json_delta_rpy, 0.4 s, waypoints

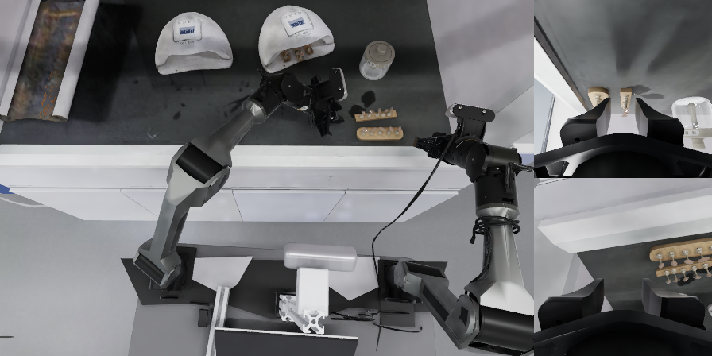R 292 -342 128, 52 -8 -85, 16 99 0, 39. L 404 -120 51, 12 -71 -70, 99 16 1, 30. Camera -44 40 852, 31 2 -95, 5 -100 0

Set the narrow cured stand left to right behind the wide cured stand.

{"right": {"position": {"x": -0.3, "y": 0.1, "z": -0.6}, "rotation": {"roll": -0.1, "pitch": 0.1, "yaw": 0.2}}, "left": {"position": {"x": -35.6, "y": 118.4, "z": 20.0}, "rotation": {"roll": -0.2, "pitch": 0.5, "yaw": -0.7}, "grip": 0.34}}
